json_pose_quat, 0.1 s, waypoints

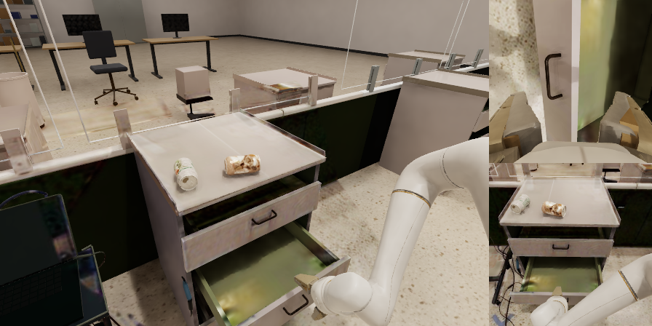R 434 43 474, 62 -3 -79, 79 -3 62, 100. Camera 129 490 1244, 71 -49 -50, -57 -82 0
{"arm": {"position": [0.434, 0.043, 0.474], "rotation": [0.237, 0.682, 0.655, 0.224], "gripper": 0.100}}

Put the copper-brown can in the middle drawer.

{"arm": {"position": [0.441, 0.044, 0.488], "rotation": [0.236, 0.680, 0.657, 0.223]}}
